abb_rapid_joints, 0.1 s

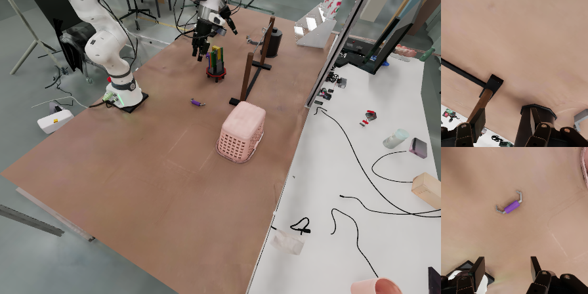R joints 16 -9 22 -128 -9 100 -13, 346 -309 286, -11 -36 -93, 82 -56 12, 63. L joints -40 -16 -12 -160 63 146 37, 327 257 184, 59 12 -80, -53 80 -27, 60. Camera 861 -1149 871, -22 54 -81, 89 44 6
T_ROB_R: MoveAbsJ [16.4,-9.4,22.1,-127.9,-9.3,100.4,-13.2], vmax, fine, tool0;
T_ROB_R: g_MoveTo 62.6;
T_ROB_L: MoveAbsJ [-40.2,-16.3,-12.3,-160.5,63.1,145.8,36.8], vmax, fine, tool0;
T_ROB_L: g_MoveTo 60.4;

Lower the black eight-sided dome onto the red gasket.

T_ROB_R: MoveAbsJ [14.0,-15.5,19.0,-133.3,-7.6,103.0,-17.7], vmax, fine, tool0;
T_ROB_R: g_MoveTo 62.5;
T_ROB_L: MoveAbsJ [-38.3,-17.2,-7.6,-160.0,58.9,146.8,43.5], vmax, fine, tool0;
